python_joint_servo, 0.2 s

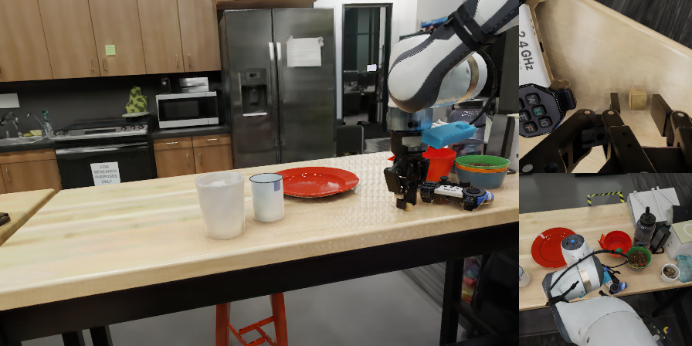R joints -4 -14 -6 -142 -2 129 -9, 440 -72 19, -1 -1 -100, -1 100 -1, 35. Camera 3 605 314, 80 -53 -27, -57 -82 -7
arm.servo_j([-0.065, -0.236, -0.096, -2.478, -0.036, 2.251, -0.154])
arm.gripper.move(0.035)

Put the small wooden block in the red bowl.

arm.servo_j([-0.063, -0.240, -0.100, -2.498, -0.026, 2.274, -0.164])
